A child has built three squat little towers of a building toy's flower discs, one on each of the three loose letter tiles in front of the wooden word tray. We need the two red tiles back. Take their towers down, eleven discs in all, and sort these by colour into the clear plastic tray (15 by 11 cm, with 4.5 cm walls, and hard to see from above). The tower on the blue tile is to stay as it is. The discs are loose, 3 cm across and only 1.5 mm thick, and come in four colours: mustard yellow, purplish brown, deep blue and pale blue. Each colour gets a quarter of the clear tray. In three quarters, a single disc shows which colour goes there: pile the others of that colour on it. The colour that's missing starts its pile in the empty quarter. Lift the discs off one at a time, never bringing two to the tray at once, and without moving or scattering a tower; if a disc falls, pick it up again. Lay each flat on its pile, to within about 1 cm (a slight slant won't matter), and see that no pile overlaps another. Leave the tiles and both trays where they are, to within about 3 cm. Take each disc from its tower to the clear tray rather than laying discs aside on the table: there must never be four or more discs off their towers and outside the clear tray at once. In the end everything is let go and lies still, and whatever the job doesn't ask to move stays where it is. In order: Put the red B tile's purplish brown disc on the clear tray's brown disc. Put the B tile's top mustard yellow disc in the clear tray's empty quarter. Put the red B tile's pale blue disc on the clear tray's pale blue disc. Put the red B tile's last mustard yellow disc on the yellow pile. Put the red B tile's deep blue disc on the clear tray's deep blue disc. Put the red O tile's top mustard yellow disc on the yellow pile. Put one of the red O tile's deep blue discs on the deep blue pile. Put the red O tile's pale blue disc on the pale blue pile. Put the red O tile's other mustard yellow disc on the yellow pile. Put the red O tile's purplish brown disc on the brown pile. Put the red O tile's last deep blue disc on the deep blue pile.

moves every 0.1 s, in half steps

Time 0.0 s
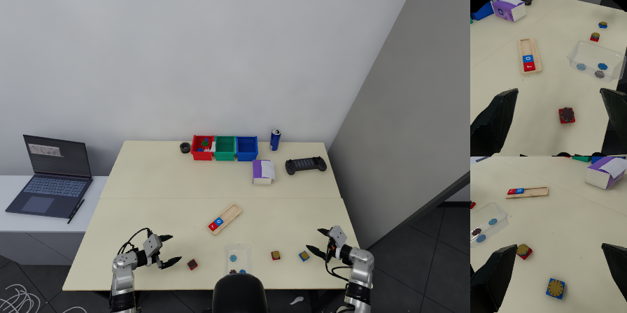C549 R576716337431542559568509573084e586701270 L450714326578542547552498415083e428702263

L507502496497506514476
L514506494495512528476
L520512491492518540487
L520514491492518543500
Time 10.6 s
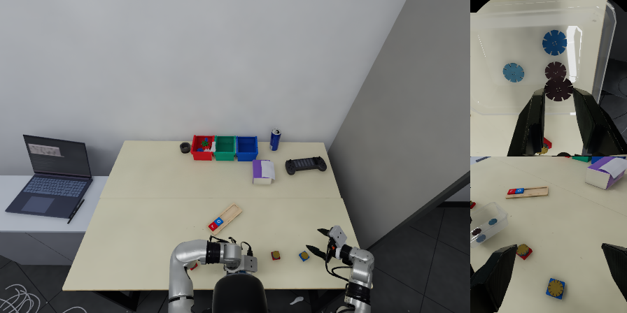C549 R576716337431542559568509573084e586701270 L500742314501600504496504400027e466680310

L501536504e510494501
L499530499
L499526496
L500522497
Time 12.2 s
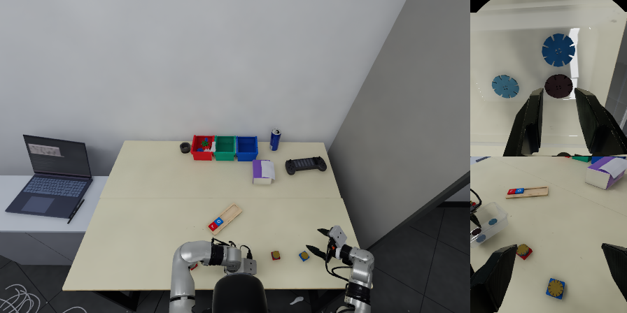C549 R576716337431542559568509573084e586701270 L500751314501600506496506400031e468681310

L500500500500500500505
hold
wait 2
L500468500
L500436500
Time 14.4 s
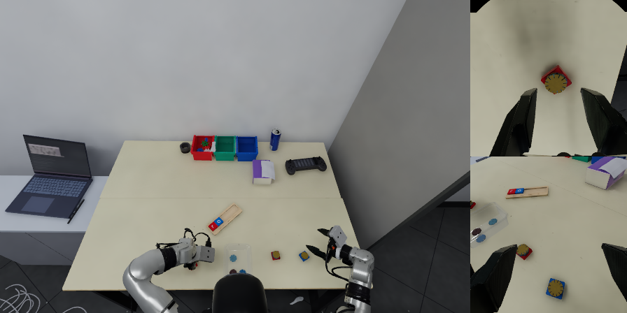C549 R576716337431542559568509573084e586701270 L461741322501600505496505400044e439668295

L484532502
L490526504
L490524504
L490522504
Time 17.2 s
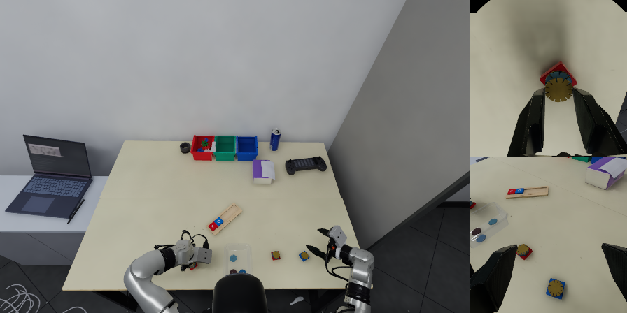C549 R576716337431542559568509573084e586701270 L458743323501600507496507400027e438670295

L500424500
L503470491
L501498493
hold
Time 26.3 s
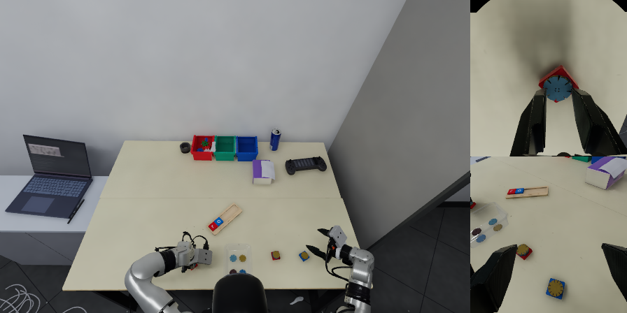C549 R576716337431542559568509573084e586701270 L458749322501600506496506400024e437675295

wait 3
L501496499
L501490499
L501446499
L500402500
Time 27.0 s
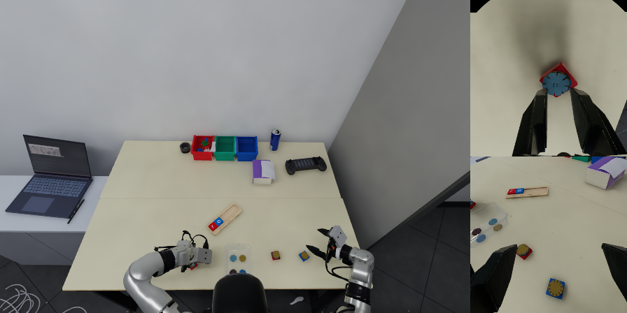C549 R576716337431542559568509573084e586701270 L458744323500600507496507400022e437673294

L500420500
L504466493
L503494494
L503496500
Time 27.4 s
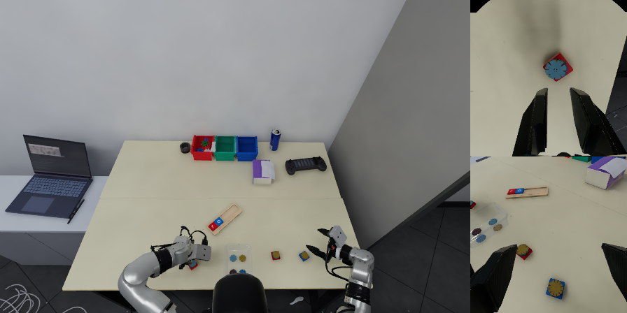C549 R576716337431542559568509573084e586701270 L458737322500600506496506400022e436668292

L503494500
L503494500
L501496501
hold
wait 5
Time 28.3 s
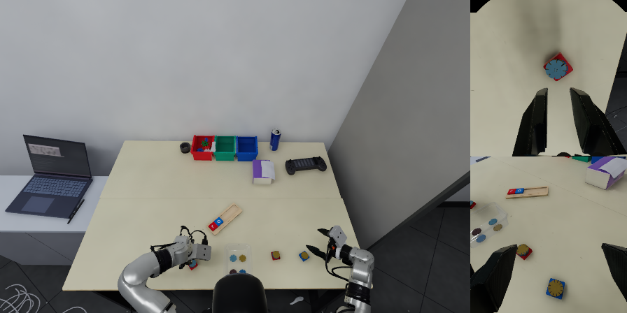C549 R576716337431542559568509573084e586701270 L458737322500600507496507400022e436668291

L500508500500500500523
L500516500500500500523
L500532500500500500513
L501540499
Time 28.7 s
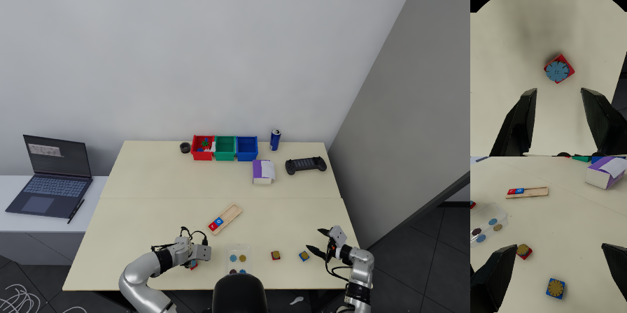C549 R576716337431542559568509573084e586701270 L458739323500600507496507400044e436669292

L501540499
L500534497
L500530497
L499526496
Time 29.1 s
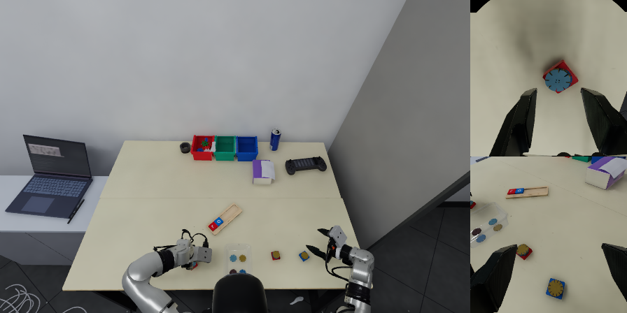C549 R576716337431542559568509573084e586701270 L459745323501600507496507400044e437673294

L499522496
L499522496
L499522496
L499520496
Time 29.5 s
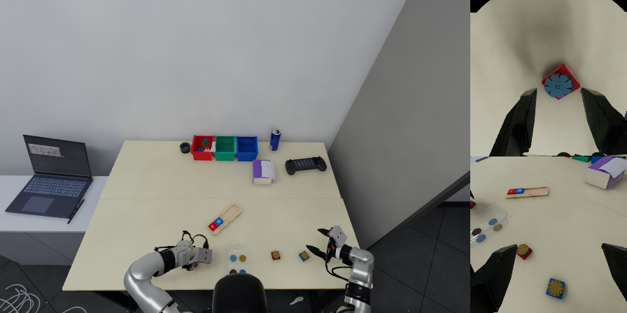C549 R576716337431542559568509573084e586701270 L458748323501600507497507400044e437674295

L500514494
L500510494
L500508494
L498508493
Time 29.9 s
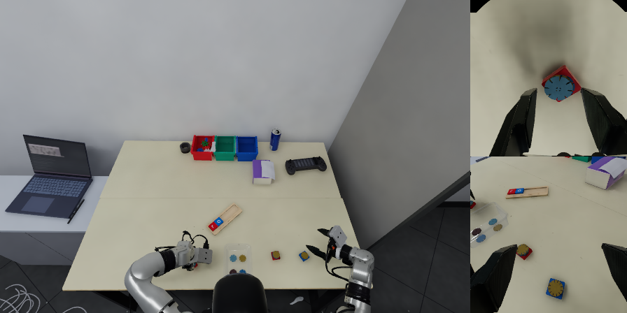C549 R576716337431542559568509573084e586701270 L459749323501600507496507400044e437675295

L498506493
L498506493
L499504496
L500504497
hold
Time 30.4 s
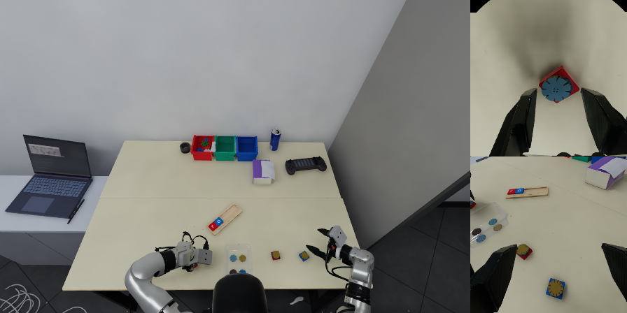C549 R576716337431542559568509573084e586701270 L458749322501600506496506400044e437675295

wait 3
L499500504
L500500508
L500500506
hold
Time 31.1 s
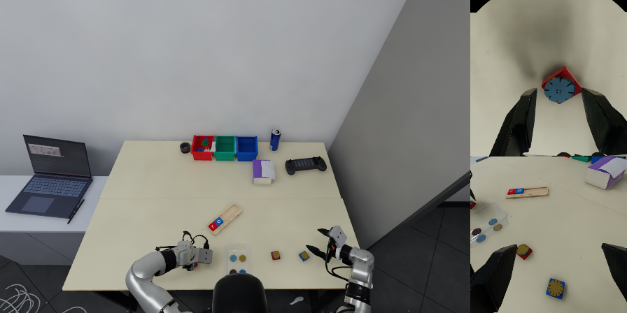C549 R576716337431542559568509573084e586701270 L459750323500600507496507400044e438675295

hold
hold
L500500500499500499477
L499498501500500500477
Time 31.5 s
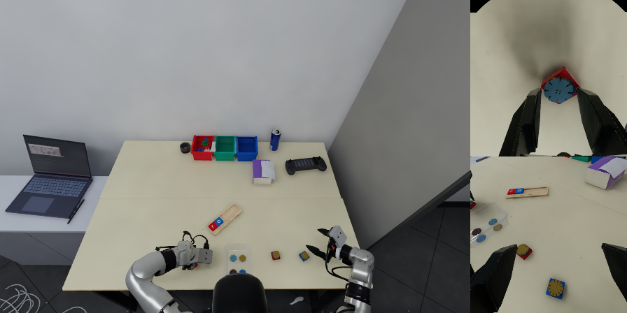C549 R576716337431542559568509573084e586701270 L459750323501600506496506400031e438675295

L499498501500500500487
L499498501500500500495
L499500501500500500495
L499500501500500500495
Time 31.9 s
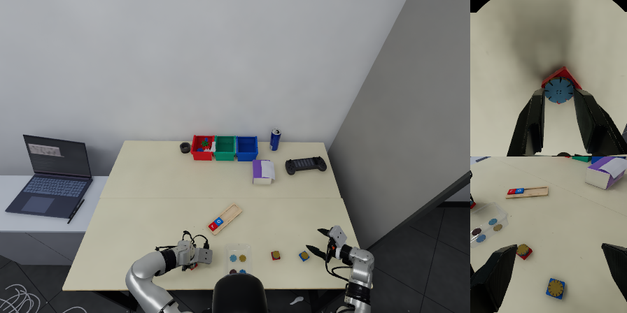C549 R576716337431542559568509573084e586701270 L459750323501600506496506400027e438675295

L499494501500500500505
L500490500
L501446501
L501404501
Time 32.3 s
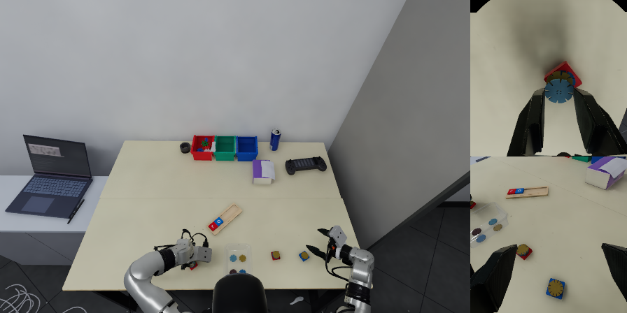C549 R576716337431542559568509573084e586701270 L458744324500600507496507400027e437673294

L503424497
L506470491
L506498491
L504498499
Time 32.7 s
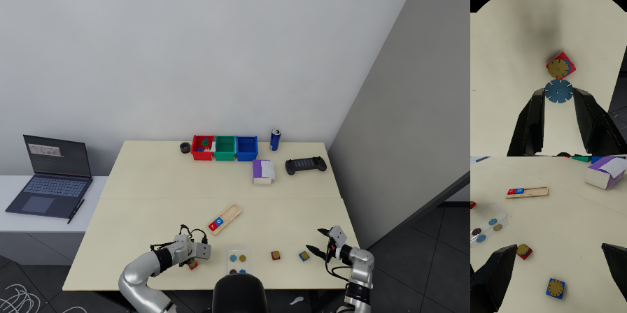C549 R576716337431542559568509573084e586701270 L458737323500600506496506400027e436668292

L504498499
L506498500
L503498500
L503500500
hold
L531500505
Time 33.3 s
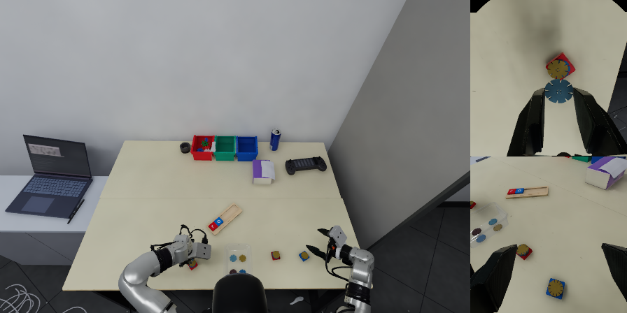C549 R576716337431542559568509573084e586701270 L459737323501600506496506400027e437668293

L561502509
L567502509
L565502510
L568504510
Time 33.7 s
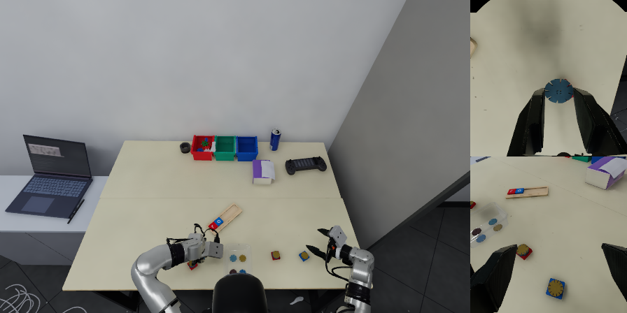C549 R576716337431542559568509573084e586701270 L471737325501600506494506400027e444669299

L565504510
L564502512
L570502515
L565502513
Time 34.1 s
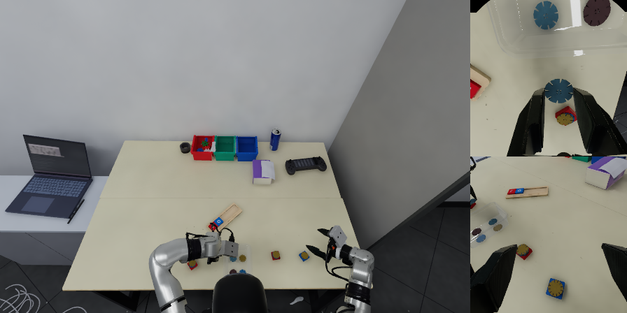C549 R576716337431542559568509573084e586701270 L484738326501600506493506400027e454672306

L565502513
L567502515
L565502513
L545508513
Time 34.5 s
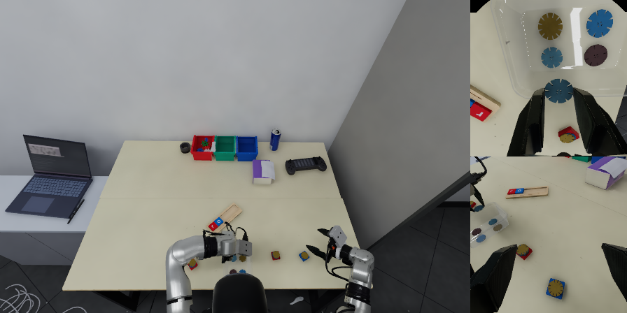C549 R576716337431542559568509573084e586701270 L496739327501600505494505400027e465675309

L531514514
L519528510
L507538507
L503536508
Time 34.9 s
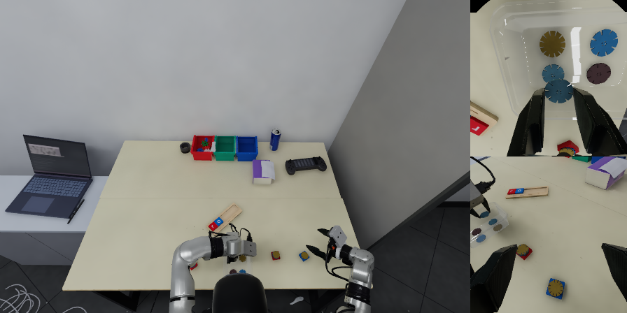C549 R576716337431542559568509573084e586701270 L500744328501600504496504400027e469679310

L499530510
L499526510e503528500
L497522509e501524499
L500518508
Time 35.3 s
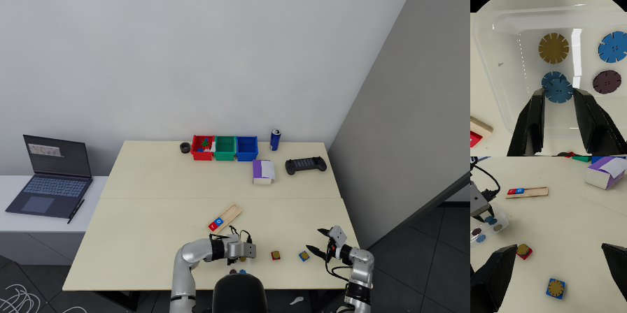C549 R576716337431542559568509573084e586701270 L500749328501600504496504400027e469683310

L500514508
L500516506
L500516506
L499512504
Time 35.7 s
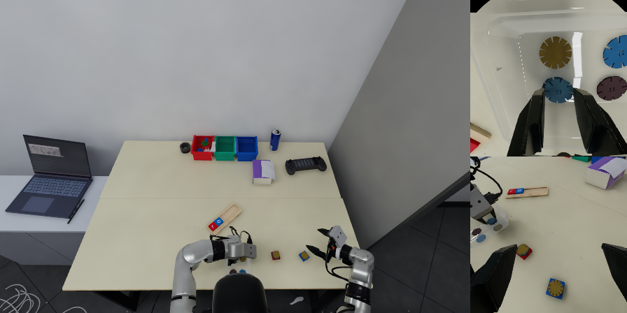C549 R576716337431542559568509573084e586701270 L500751328501600505496505400027e470685310

L497506506
L496502504
L496502504
L496502504
L496502504
L497502503
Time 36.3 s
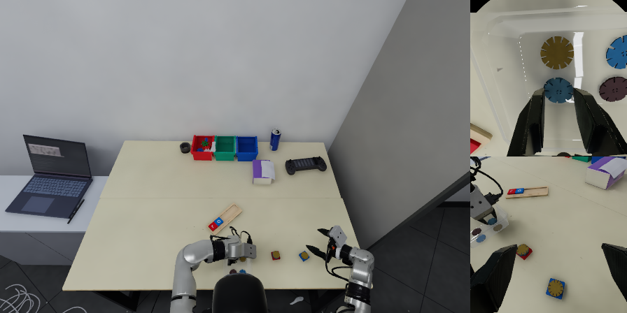C549 R576716337431542559568509573084e586701270 L500751328501600505496505400027e470685310

hold
hold
hold
L500500500497500500514
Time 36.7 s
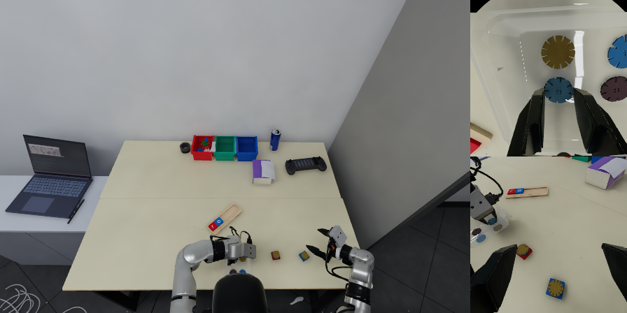C549 R576716337431542559568509573084e586701270 L500751329501600506496506400029e470685310

L500500500497500500509
hold
hold
hold
hold
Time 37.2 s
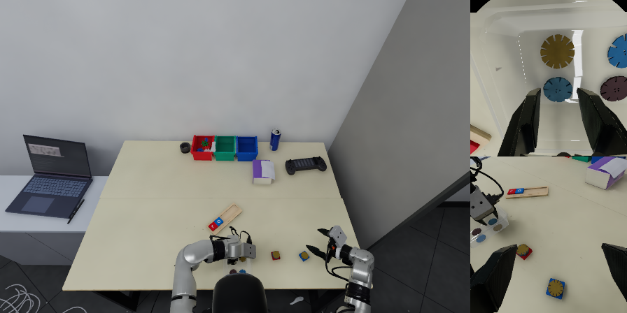C549 R576716337431542559568509573084e586701270 L500752329501600505496505400037e470684310

L501464501
L501430501
L486422495500498500509
L474438486499498499509
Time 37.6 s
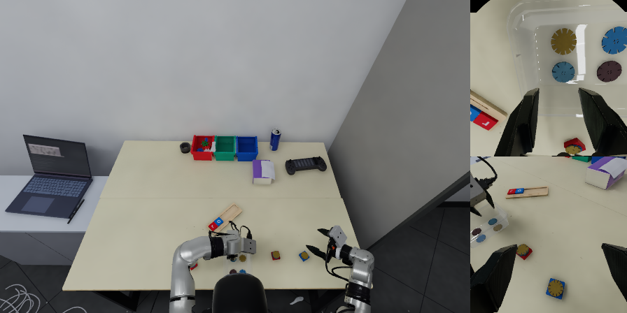C549 R576716337431542559568509573084e586701270 L499742330500600508495508400040e469678310

L447468482497498500505
L432486481
L432498481
L430506480
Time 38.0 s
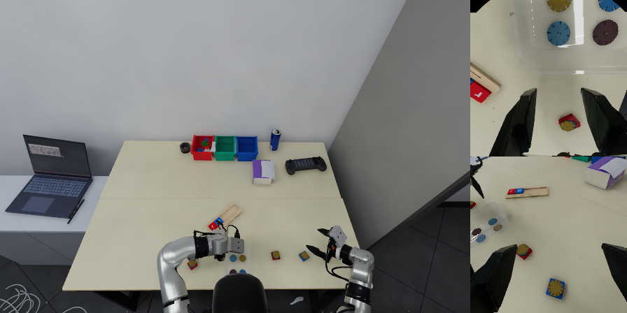C549 R576716337431542559568509573084e586701270 L487738328500600507498507400045e457674307

L428508480
L429506484
L429506484
L428508483
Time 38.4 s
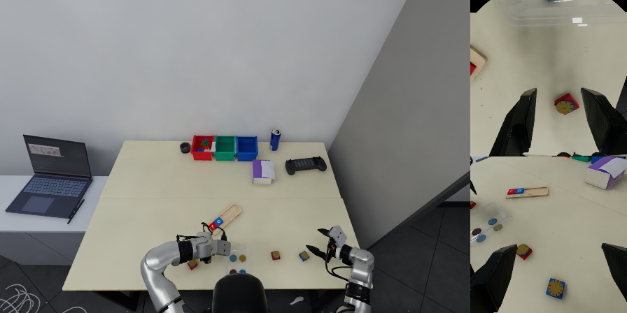C549 R576716337431542559568509573084e586701270 L476738326500600507497507400045e447672303

L429508484
L435516484
L443522484
L457520486
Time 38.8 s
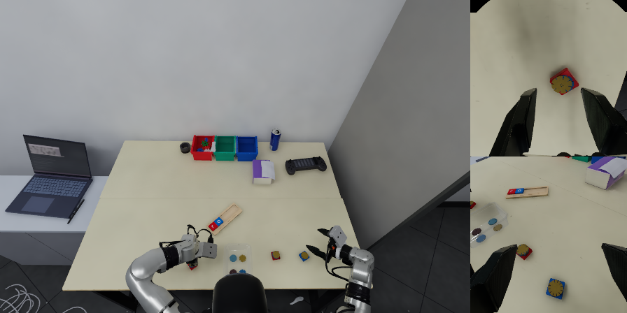C549 R576716337431542559568509573084e586701270 L463739325500600507497507400045e439671296

L476526490
L487532493
L489536495
L491530497e493526499
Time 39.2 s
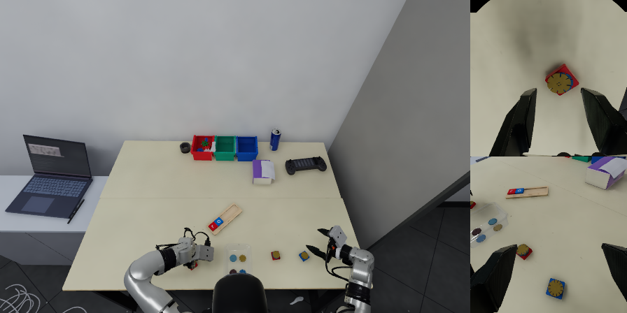C549 R576716337431542559568509573084e586701270 L460744323500600506496506400045e438673295

L494526497e494524497
L496518501
L494514506
L494518500
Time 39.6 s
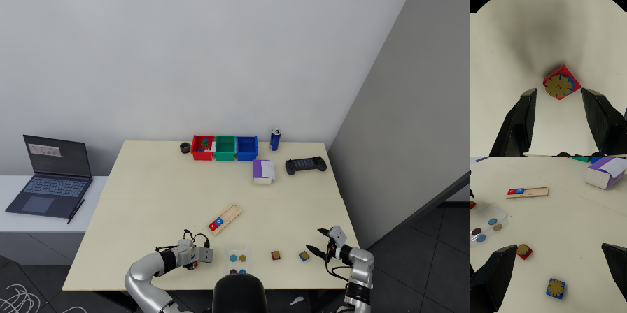C549 R576716337431542559568509573084e586701270 L459748323500600506496506400045e437676295

L496518499
L497514497
L497510497
L499508496
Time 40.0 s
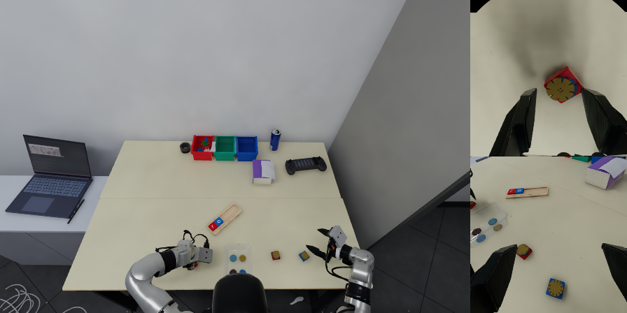C549 R576716337431542559568509573084e586701270 L459749324500600506496506400045e437677295

L499506496
L499506496
L497504494
L499504496
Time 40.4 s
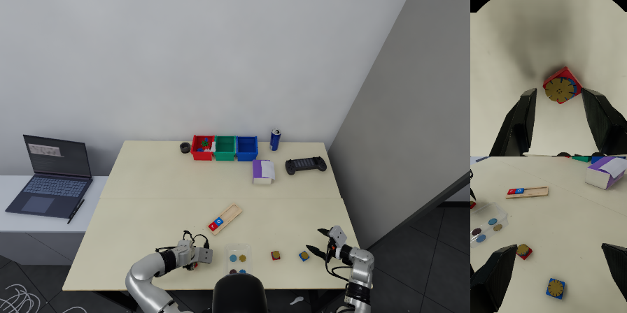C549 R576716337431542559568509573084e586701270 L459750324500600506496506400045e437677295

hold
hold
hold
hold
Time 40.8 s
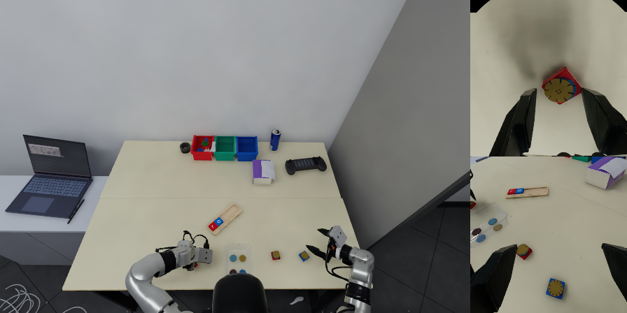C549 R576716337431542559568509573084e586701270 L459750323500600506496506400045e437678295

L500500500500500500477
L500500500500500500477
L500500500500500500487
L500500500500500500495
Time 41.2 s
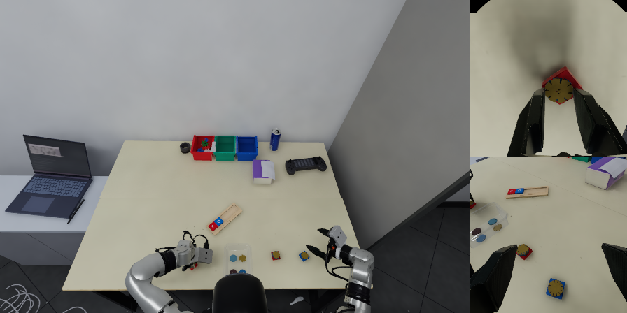C549 R576716337431542559568509573084e586701270 L459750323500600506496506400027e437678295

L500500500500500500495
L500500500500500500495
L500494500500500500505
L500490500
L500446500
L501402501
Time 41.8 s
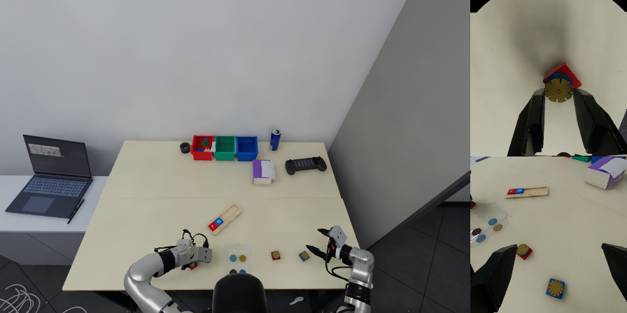C549 R576716337431542559568509573084e586701270 L458747323500600506496506400027e437676294

L501420499
L506466494
L504496493
L503496500
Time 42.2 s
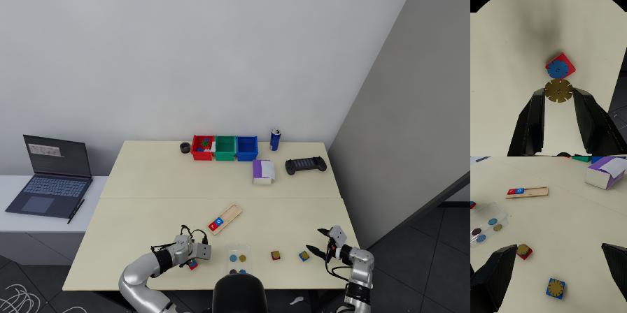C549 R576716337431542559568509573084e586701270 L458738323500600506496506400027e436671292

L503496500
L501496501
hold
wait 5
L530502504
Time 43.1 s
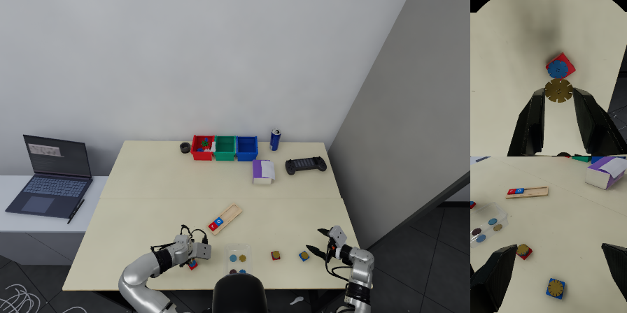C549 R576716337431542559568509573084e586701270 L458737323500600506496506400027e436671292

L561502506
L568502508
L568500508
L571500510
